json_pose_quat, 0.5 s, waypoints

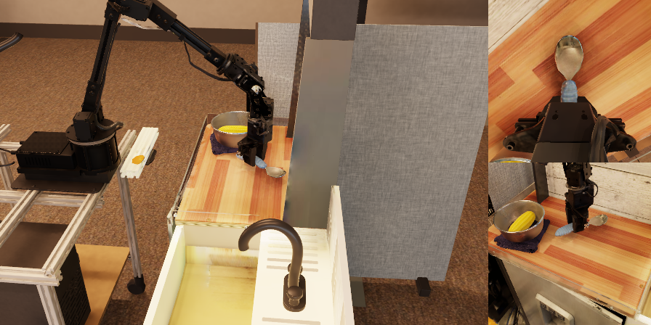R 330 30 33, -2 0 -100, -60 -80 1, 21. Camera 387 -852 575, -7 84 -53, 100 9 0
{"arm": {"position": [0.330, 0.030, 0.033], "rotation": [0.001, 0.948, -0.319, -0.010], "gripper": 0.021}}

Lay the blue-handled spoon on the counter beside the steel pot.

{"arm": {"position": [0.259, 0.017, 0.036], "rotation": [-0.003, 0.948, -0.319, 0.001], "gripper": 0.000}}
